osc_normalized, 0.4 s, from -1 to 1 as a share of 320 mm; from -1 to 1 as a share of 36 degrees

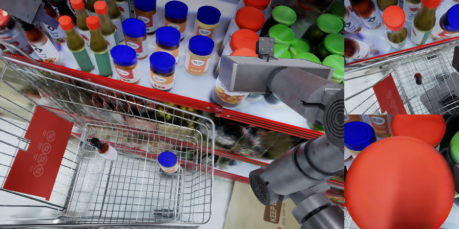R 537 -260 181, 74 -12 -66, -15 -99 1, 77. L 648 157 235, 39 -26 -89, -59 -81 -2, 80. Camera 255 -39 562, 42 -11 -90, -13 -99 6

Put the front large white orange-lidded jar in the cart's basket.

[-0.029, 0.065, 0.000, -0.002, 0.011, 0.161, 0.10, 0.000, 0.000, 0.000, 0.000, 0.000, 0.000, -0.98]
